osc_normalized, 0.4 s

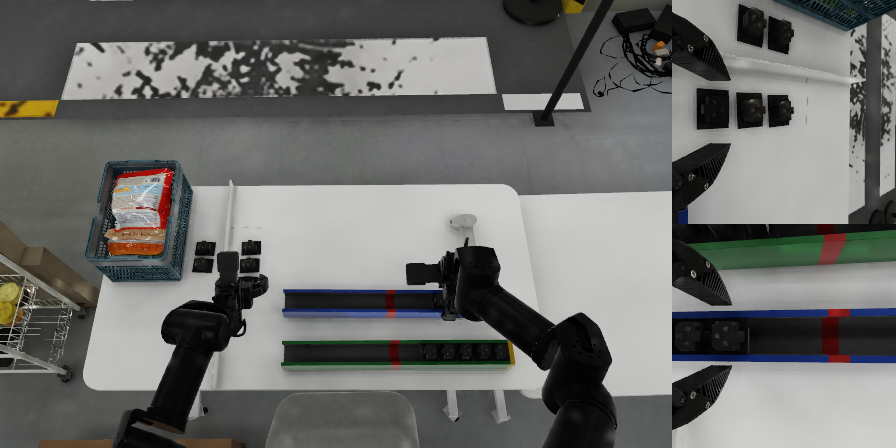R 485 -274 53, 0 1 -100, 100 -5 0, 72. L 573 247 45, 61 -2 -79, -3 -100 0, 74. Camera 70 6 1362, 45 0 -90, -4 -100 -1

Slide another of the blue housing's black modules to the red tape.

[0.002, 0.060, 0.058, 0.000, 0.000, 0.000, -0.55, -0.050, -0.163, 0.208, -0.006, -0.001, -0.235, -1.00]
